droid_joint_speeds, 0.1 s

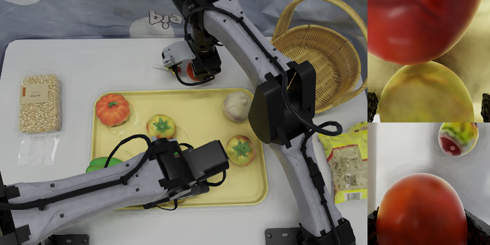R joints 27 151 143 -84 0 -77, 441 -71 33, -2 -1 -100, 97 24 -3, 64. L joints -66 105 69 -54 0 -80, 127 6 41, -1 0 -100, 23 -97 0, 94. Camera 55 -7 721, 32 -2 -95, -3 -100 1

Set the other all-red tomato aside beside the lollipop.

[0.00, 0.04, 0.09, -0.10, 0.00, 0.00, 0.34, 0.00, 0.00, 0.00, 0.01, 0.00, 0.00, 0.00]
